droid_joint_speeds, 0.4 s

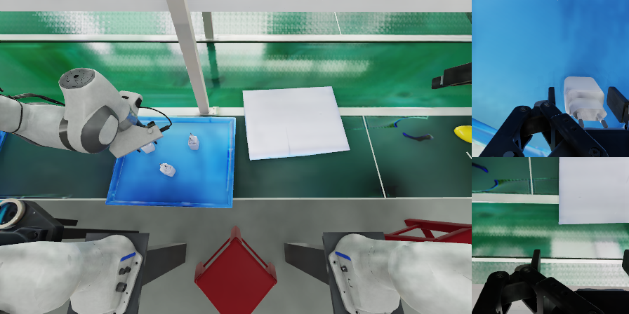R joints -4 -63 -6 -160 -2 126 -9, 347 -431 399, 47 1 -88, -2 100 0, 88. L joints 7 5 -15 -159 2 165 -41, 377 324 42, 0 -1 -100, -50 87 -1, 61. Camera 71 3 713, 36 -1 -93, 0 -100 0

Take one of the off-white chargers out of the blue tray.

[0.00, 0.00, 0.00, 0.00, 0.00, 0.00, 0.00, 0.00, 0.00, 0.00, 0.00, 0.00, 0.00, 0.01, 0.01, 0.98]
